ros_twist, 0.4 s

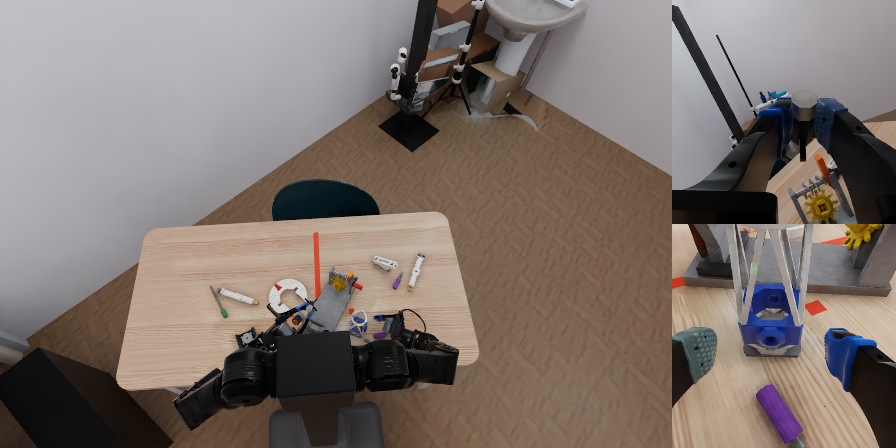R 185 -169 55, 45 82 -35, 88 -48 2, 73. L 197 22 271, 53 -77 35, -65 -64 -41, 16. Camera -162 -38 1334, 50 -3 -86, -8 -100 -1

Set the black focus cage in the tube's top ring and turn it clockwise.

right_twist: {linear: {x: 0.002, y: 0.001, z: -0.001}, angular: {x: 0.00, y: 0.00, z: -0.01}}
right_gripper: {position: 0.073}
left_twist: {linear: {x: 0.000, y: 0.000, z: 0.000}, angular: {x: 0.00, y: 0.00, z: 0.00}}
left_gripper: {position: 0.000}
